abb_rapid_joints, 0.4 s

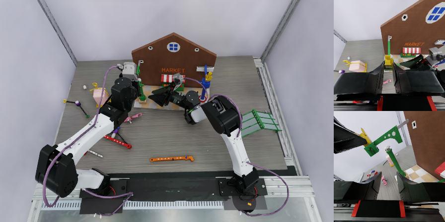R joints 32 135 68 84 -34 39, 417 87 133, 38 89 24, 85 -23 -48, 46. L joints -29 76 55 7 -23 -6, 404 158 248, 97 -8 -23, -8 -100 1, 22. Camera -162 7 966, 50 1 -87, -1 -100 -2
T_ROB_R: MoveAbsJ [31.6,134.5,68.1,83.7,-34.2,39.1], vmax, fine, tool0;
T_ROB_R: g_MoveTo 46.5;
T_ROB_L: MoveAbsJ [-29.4,76.4,55.0,7.4,-23.3,-5.8], vmax, fine, tool0;
T_ROB_L: g_MoveTo 21.9;

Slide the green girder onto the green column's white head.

T_ROB_L: MoveAbsJ [-29.5,77.9,54.7,7.2,-22.9,-6.1], vmax, fine, tool0;
T_ROB_L: g_MoveTo 0.0;
